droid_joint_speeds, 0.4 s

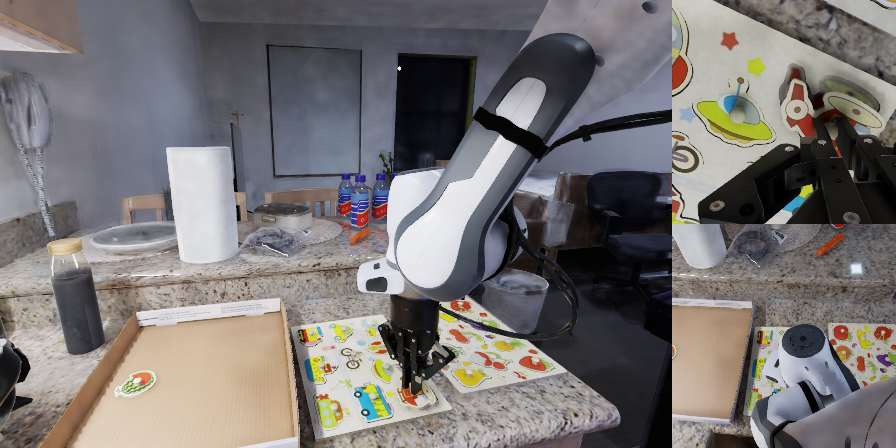R joints -3 -5 21 -159 3 155 -87, 362 107 29, -3 -2 -100, -97 -23 3, 12. Camera 10 421 413, 87 -43 -25, -44 -90 0

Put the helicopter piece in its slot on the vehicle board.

[0.02, -0.01, -0.02, -0.01, -0.01, 0.02, 0.01, 1.00]
